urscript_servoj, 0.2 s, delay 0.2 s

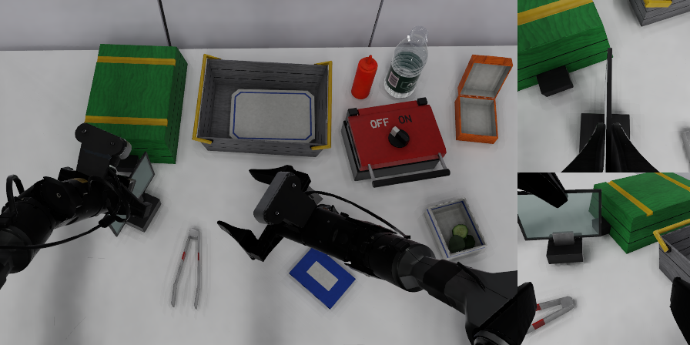R joints 38 110 -50 -37 -33 22, 339 47 137, 47 80 -38, 86 -50 1, 92. L joints -4 93 -48 -39 21 54, 375 231 117, 52 -24 -82, -42 -91 0, 3. Camera 17 24 924, 43 0 -90, 0 -100 0
servoj([0.6644, 1.9122, -0.8803, -0.6389, -0.5809, 0.3782]) # right
rq_move(21) # right
servoj([-0.0653, 1.6270, -0.8383, -0.6726, 0.3637, 0.9390]) # left
rq_move(247) # left

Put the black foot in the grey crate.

rq_move(19) # right
servoj([-0.2325, 1.5720, -0.9995, -0.3405, 0.4923, 0.4945]) # left
rq_move(255) # left
